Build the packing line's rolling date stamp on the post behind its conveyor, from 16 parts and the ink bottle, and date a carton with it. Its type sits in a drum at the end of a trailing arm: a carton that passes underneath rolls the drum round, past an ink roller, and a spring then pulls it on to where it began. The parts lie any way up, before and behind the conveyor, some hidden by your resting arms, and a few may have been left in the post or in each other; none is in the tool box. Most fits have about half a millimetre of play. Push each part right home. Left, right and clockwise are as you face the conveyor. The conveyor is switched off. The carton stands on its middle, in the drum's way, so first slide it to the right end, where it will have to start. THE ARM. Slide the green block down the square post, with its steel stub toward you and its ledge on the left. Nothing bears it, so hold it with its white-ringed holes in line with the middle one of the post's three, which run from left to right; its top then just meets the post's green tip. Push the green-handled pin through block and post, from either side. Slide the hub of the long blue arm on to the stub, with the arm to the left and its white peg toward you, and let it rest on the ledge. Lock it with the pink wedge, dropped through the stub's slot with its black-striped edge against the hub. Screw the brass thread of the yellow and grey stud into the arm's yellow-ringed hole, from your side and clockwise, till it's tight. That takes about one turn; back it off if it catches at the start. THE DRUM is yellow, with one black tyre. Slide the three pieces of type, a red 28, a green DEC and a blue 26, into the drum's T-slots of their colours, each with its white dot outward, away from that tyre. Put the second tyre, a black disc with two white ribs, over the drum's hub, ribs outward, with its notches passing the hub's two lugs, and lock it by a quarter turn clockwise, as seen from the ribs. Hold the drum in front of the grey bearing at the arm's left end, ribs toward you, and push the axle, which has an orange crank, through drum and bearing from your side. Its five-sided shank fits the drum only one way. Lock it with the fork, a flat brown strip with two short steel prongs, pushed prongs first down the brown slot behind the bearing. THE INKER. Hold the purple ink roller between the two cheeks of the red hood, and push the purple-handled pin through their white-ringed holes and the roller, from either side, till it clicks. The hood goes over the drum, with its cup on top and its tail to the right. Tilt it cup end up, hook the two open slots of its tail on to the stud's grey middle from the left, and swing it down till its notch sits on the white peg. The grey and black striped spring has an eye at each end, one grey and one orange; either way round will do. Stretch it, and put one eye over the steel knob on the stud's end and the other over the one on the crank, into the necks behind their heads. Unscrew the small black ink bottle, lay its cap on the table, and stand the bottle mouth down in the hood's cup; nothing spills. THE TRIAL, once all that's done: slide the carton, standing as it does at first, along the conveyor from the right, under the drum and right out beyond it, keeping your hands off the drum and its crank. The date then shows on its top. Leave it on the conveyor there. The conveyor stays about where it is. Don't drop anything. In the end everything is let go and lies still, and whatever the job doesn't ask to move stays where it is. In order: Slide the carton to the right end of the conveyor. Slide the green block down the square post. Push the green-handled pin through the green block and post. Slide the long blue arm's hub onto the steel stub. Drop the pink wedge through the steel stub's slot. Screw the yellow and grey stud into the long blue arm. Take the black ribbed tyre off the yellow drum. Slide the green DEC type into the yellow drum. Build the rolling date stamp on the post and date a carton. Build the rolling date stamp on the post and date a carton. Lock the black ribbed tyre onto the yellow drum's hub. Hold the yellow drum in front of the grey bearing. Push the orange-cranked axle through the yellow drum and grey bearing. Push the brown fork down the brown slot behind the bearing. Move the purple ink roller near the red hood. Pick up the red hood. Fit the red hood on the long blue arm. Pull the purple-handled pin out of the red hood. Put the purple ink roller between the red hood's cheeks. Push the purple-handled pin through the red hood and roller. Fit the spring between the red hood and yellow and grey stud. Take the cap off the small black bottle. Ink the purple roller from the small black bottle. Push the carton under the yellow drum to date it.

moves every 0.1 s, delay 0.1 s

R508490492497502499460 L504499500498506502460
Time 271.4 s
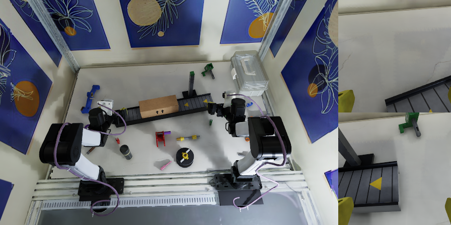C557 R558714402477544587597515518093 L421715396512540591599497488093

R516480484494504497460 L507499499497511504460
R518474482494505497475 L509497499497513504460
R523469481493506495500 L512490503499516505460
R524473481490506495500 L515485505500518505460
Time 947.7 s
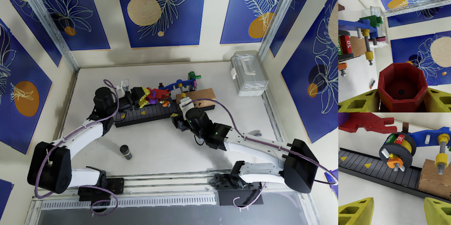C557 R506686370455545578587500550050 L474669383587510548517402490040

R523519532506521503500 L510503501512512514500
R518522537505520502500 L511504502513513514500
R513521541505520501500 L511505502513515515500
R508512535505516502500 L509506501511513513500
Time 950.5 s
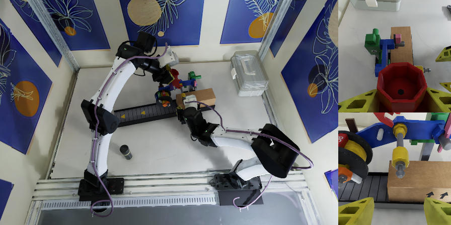C557 R513697385480539590597499522050 L498666405568571519523504403040

L501523493495503504500
L502525493495502503500
L503519494497503502500
L503513495498502501500
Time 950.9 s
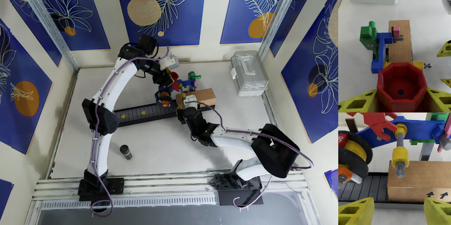C557 R513697385480539590597499522050 L498671405565574516522501403040

L503501496
L502500496
L502500495
L501501494
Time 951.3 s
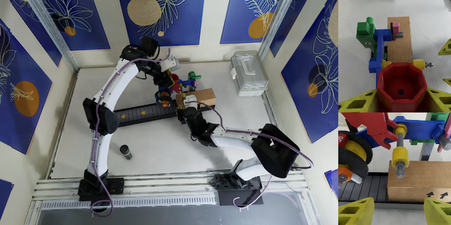C557 R513697385480539590597499522050 L498673405565575516522501403040

L501500494
L500498495
L500496495
L500496495
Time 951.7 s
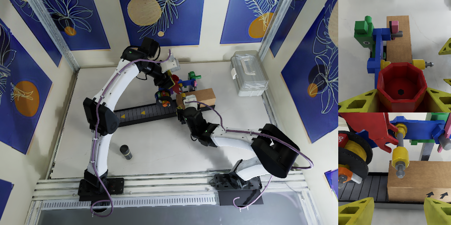C557 R513697385480539590597499522050 L499674405565575515522501402040

L500496495
L500496496
L500496497
L499496497
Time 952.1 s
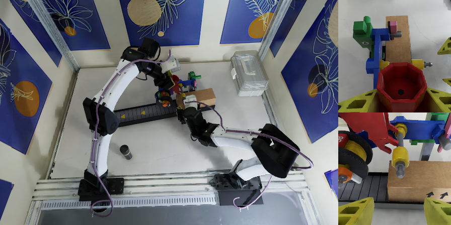C557 R513697385480539590597499522050 L499674404565575515521501402040

L499496497
L499496498
L499498498
hold
hold
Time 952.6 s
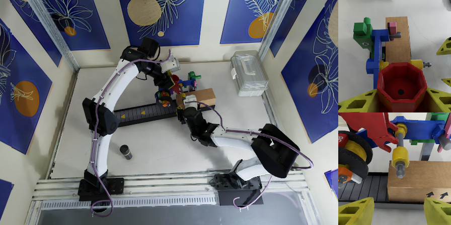C557 R513697385480539590597499522050 L499674404565575515521501402040

hold
hold
hold
hold
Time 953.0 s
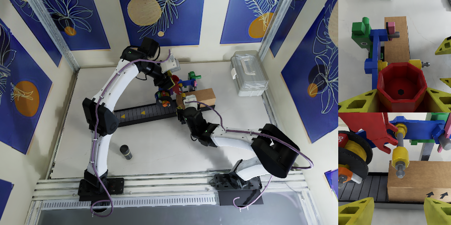C557 R513697385480539590597499522050 L499674404565575514521501402040

hold
L503499501
L506500501
L505500501
L505500501
L504501502
L504501502
L504501502
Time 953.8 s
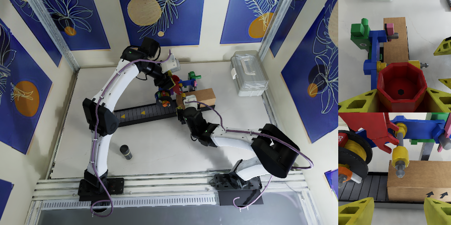C557 R513697385480539590597499522050 L499673403565574514520501402040

L503503502
L502505502
L501506503
L501506503
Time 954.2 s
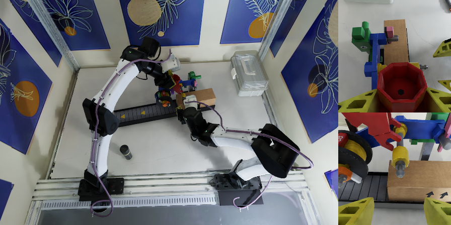C557 R513697385480539590597499522050 L500672403566574515520502402040

L501505503
L501505503
L501505503
L500507502
L500509502
L500508502
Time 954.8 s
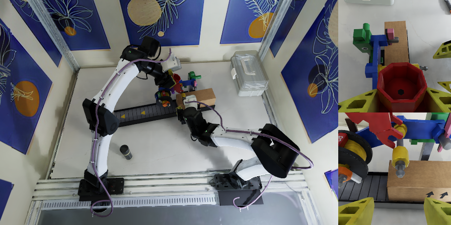C557 R513697385480539590597499522050 L500671403566574515520502402040

L500507502
L499505501
L499503501
hold
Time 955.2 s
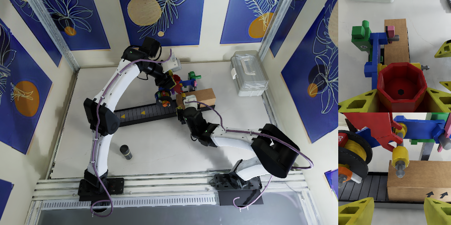C557 R513697385480539590597499522050 L500673404565574514521501402040

hold
L499502500
L499503500
L499503500
hold
L499498500
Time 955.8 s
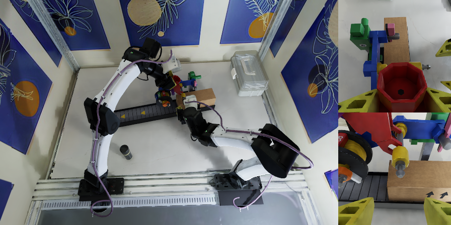C557 R513697385480539590597499522050 L500675404565575514521500402040

L499497500
L499497499
L499497499
L499497499
L499497499
L498497499
